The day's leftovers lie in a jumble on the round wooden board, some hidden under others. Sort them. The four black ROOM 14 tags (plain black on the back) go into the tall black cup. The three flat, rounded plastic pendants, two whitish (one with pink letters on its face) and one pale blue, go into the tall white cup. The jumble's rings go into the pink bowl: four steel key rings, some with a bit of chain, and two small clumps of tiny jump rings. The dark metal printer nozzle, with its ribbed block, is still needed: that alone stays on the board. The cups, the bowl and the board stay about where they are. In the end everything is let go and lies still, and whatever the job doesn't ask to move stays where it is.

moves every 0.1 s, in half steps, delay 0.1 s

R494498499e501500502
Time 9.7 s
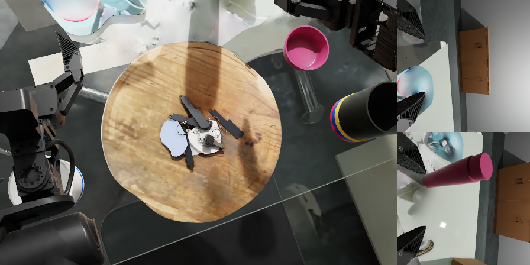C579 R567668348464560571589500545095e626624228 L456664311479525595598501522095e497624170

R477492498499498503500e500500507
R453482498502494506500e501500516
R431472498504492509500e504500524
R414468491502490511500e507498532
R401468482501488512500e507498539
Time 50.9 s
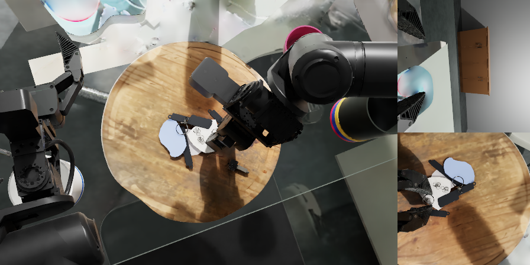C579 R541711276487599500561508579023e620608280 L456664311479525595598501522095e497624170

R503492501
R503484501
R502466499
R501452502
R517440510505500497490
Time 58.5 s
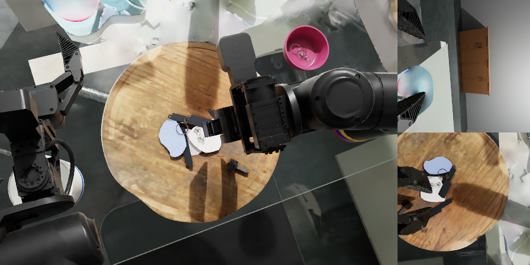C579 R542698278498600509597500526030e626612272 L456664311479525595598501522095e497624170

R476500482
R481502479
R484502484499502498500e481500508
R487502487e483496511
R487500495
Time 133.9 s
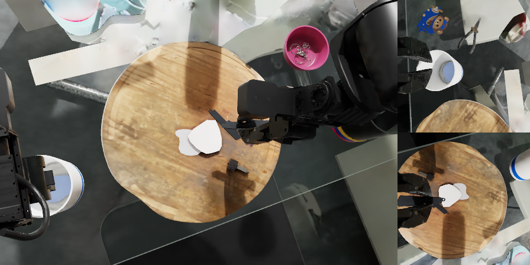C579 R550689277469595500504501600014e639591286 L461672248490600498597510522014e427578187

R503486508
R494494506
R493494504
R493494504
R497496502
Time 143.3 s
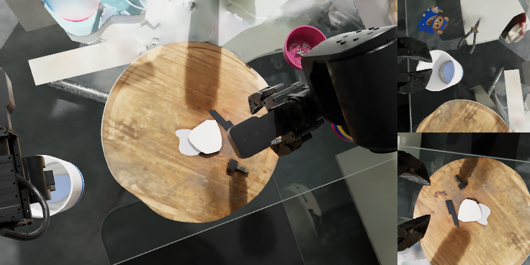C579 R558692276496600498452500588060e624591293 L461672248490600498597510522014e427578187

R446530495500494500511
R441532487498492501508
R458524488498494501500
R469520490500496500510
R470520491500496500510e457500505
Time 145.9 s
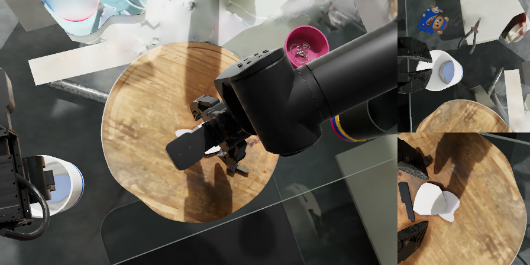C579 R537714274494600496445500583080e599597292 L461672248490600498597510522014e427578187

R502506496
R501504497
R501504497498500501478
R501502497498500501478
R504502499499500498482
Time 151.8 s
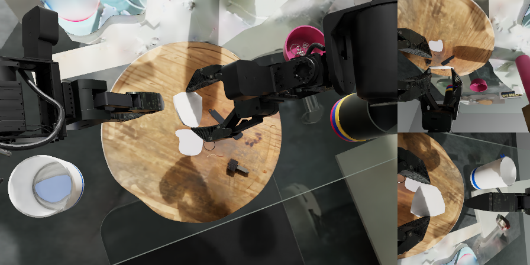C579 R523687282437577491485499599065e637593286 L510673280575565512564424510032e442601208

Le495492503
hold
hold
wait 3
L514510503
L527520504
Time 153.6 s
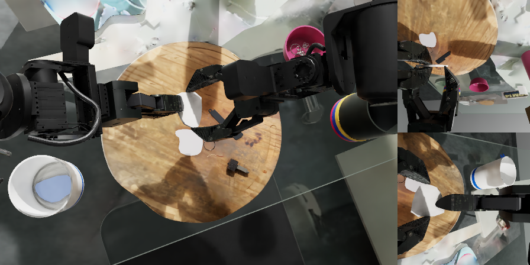C579 R523687282437577491485499599065e637593286 L521681282576564512563423509004e447606212

hold
R499500498498500501514
R499500498498500501513
R500500500500500500510
hold
hold
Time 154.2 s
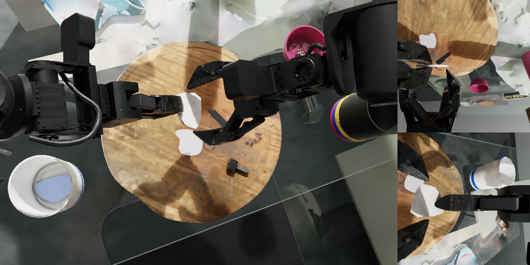C579 R522686282436576490485500599077e637593286 L521682282575565512564424509004e447606212

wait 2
R506492501 L496494498
R514486503 L492492498
R521476505502500492500 L472480497
R526470506503500483500 L458466495
R512468507504500485500 L456466499
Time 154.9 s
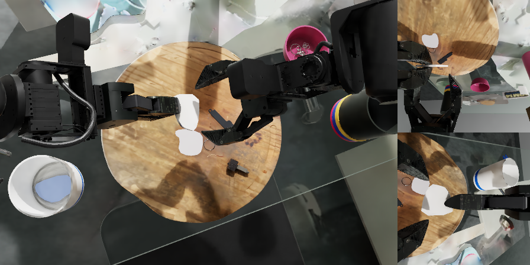C579 R527684282441580491485501599077e639591287 L519679281576564511563423510004e446604211

R504478507502500489500 L467474498
R499484503502498492500 L477480498
R499488503503498493500 L478484500
R498488501 L481488501
R500490500502500496500 L486488500
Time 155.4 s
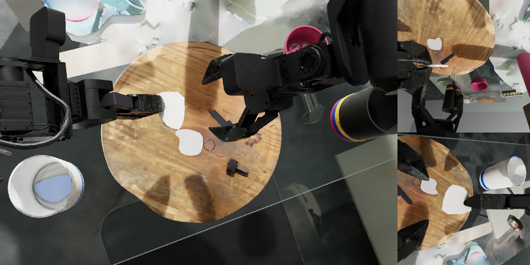C579 R529680283449585492485500599077e636588290 L512674281576564511564423510004e442601209

R503492501501500494500 L487486499
R497492499501498494500 L484488498
R498492501 L486490500
R496494501 L491492501
L494494502
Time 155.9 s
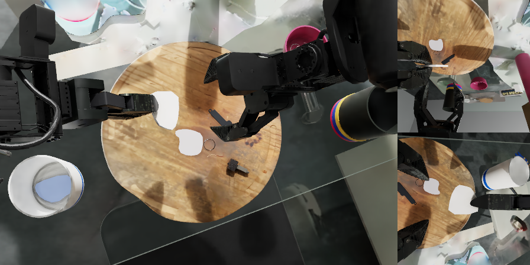C579 R530679283452587493485500599077e634588291 L510672280576564512564423510004e440599208

L496498501
L496498501
L496498501
L496498501
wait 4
L480494485497498509497
L460488469496498519497
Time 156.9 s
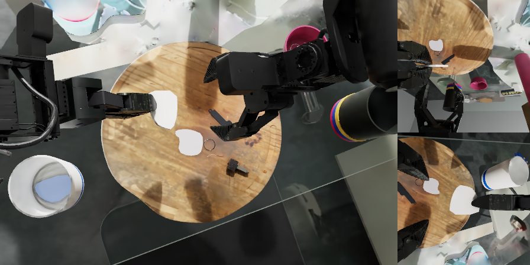C579 R530679283452587493485500599077e634588291 L508671280575565511565424510004e439598208

L444486460495498525497
L445484458495498528497
L451486463497498524497
L453486459496498522497
L446486457494496526497
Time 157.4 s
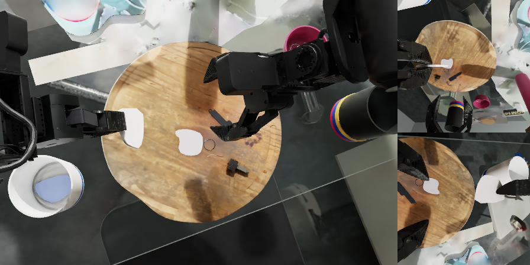C579 R530679283452587493484500599077e634588291 L495667271559580510579441514004e432589199

L450488459495498525497
L452488458494498523497
L448488455495498525497
L451490460496498522497
R504508495501502494495 L451490460494498523497
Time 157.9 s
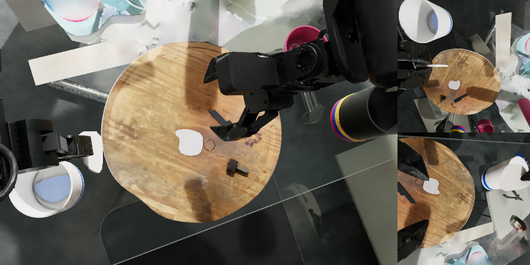C579 R530679283452587493484500599077e634588291 L481663261539592507590461518004e427578191

R507518488500502490495 L446490459494496526497
R504518485500502490495 L453492462496496522497
R509524484501504487490 L452502458495498525497
R510530479500504486492 L447510454493498529497
R503520483499502491494 L469508468495498518497
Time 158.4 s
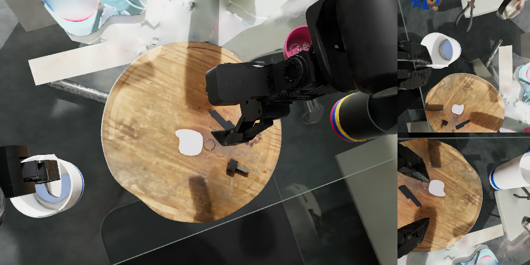C579 R532684281461592495487500599069e629591291 L468662251516599504596483522004e425569184

R503518486500502493491 L491534487
R508524487502504489492 L498564497
R508522483500502490494 L503560493
R505520482499502491491 L503560493
R507522486499504488493 L501568497
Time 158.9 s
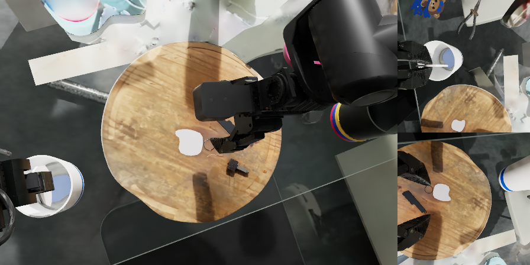C579 R534688277468595496488500599059e624595290 L465670249511599503597489522004e426571184

R505518487500502490495 L506560494
R503516486500502493493 L505560497
R507520486502502492494 L502570499
R505518487500502493495e479500505 L504560495
R504516485499502491494e477496508 L506560494
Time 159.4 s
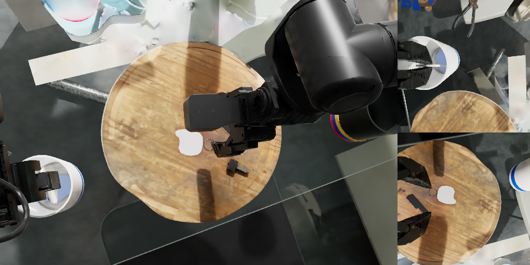C579 R536693275476597498491499600049e619600289 L464686249511599503597489522004e428580186

R508518497503502491495 L503568498
R506518491502502492493 L506564494
R507518486499502491495 L504552495
R504514488500502493495e479498505 L502528496499500498514
R503512491501502494500e480492509 L502510496499500498511
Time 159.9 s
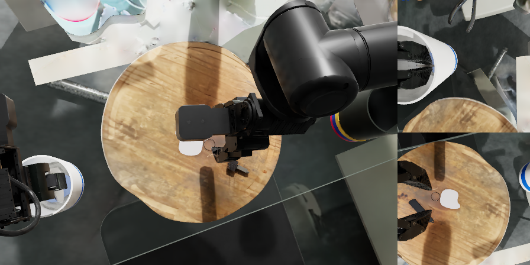C579 R537697272484599499492500600041e613601288 L465700249511599503597489523004e431587189

R506512498501500494500 L495506496497500509509e509516496
R503510498501502494500 L489508498496500519500e513524501
R502508496 L497504495495500525500
R501508494e490494507 L494498494491500530500
R502506496501500497495e490488509 L504470495494500516500
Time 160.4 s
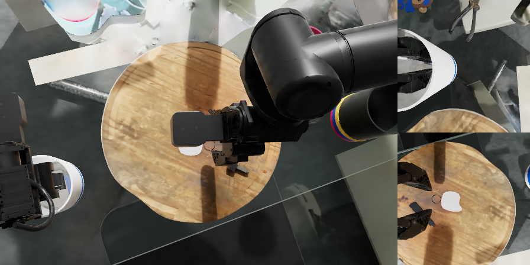C579 R538700270488599499493500600039e609601289 L461701248495600499597505523014e433591189

R504504502501500497495 L509442503
L496444505
L496444505
R502502503 L498438501
R502502503e491490508 L497438507
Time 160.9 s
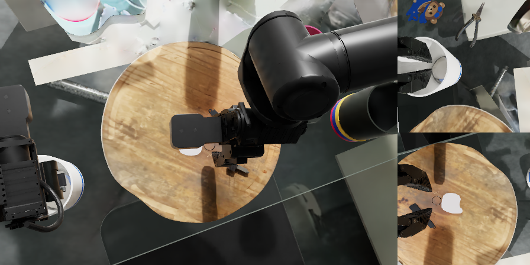C579 R538700270489599499493500600034e608599290 L462688247491600497597509523014e432588188

R501502502e491488508 L496448505
R502502506 L498472504
R499500498 L497478502
L500476500
L498474504
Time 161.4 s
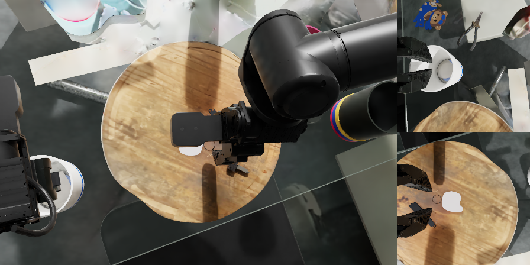C579 R539700270489599499494500600034e608598291 L462679247491600497597509523014e429582187

L499478503
L498482501
Re490492507 L498484501
Re490492507 L498486501
R501500504 L499486503
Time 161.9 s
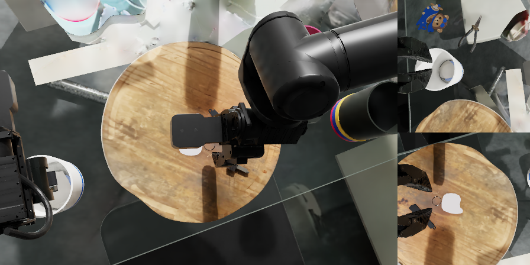C579 R539701269489599499494500600034e607597292 L462674247491600497597509522014e428580187

L498486501
L498492501
hold
hold
hold
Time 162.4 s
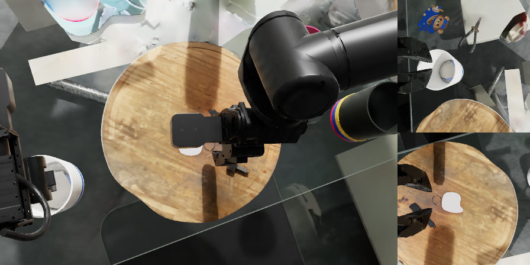C579 R539700270489599499494500600034e607597292 L462671247491600498597509523014e428579187

R497520499501500497500
R496538501
R494546499
R498548497
R499538496
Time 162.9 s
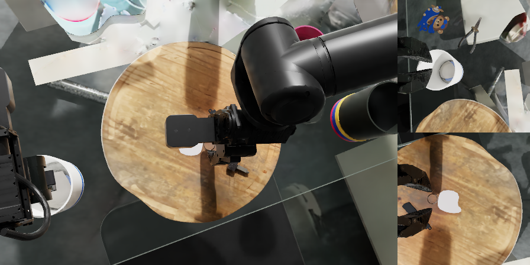C579 R537707271490599500494500600034e604598291 L462671247491600498597510523014e428579187

R501528494
R501518497
R503512498
R503506498
R501504497
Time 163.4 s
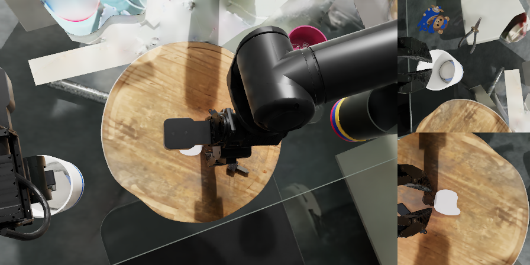C579 R537713270490600500494500600034e602600290 L462671247491600498597510523014e428579187

R501504497500500500480
R502502499500500500480
R502502499500500500484
R504504502502500499492
R504504502502500499492
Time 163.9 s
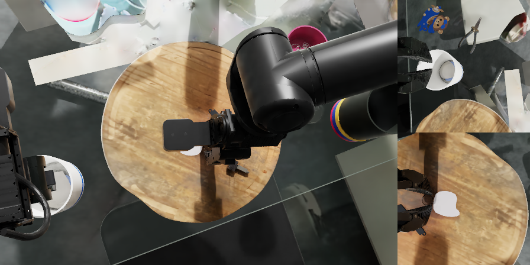C579 R537713269490599499494500600023e602600289 L462671247491600498597510523014e428579187

R504504502500500500492
R504496502
R504486502
R507460507
R507440514
R527432544
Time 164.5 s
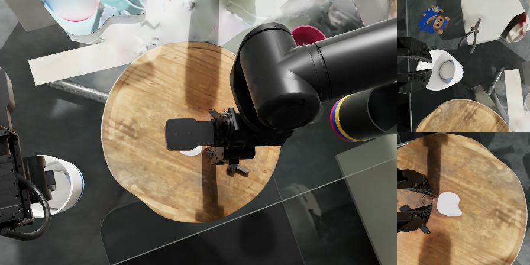C579 R538708270491600499493501600023e605598291 L462671247491600498597510523014e428579187

R549432566
R554442572
R547450562
R527470537
R510488518
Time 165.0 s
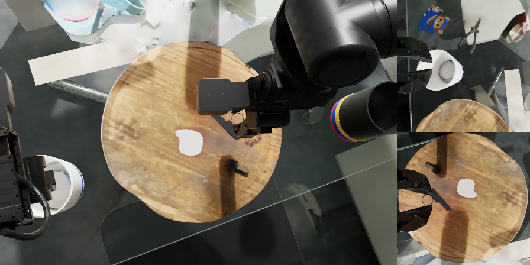C579 R548694282490600499494501600023e616588297 L462671247491600498597510523014e428579187

hold
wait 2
R520498518500502500490
R540500538
R555502552502504499490
R557502553502506499490
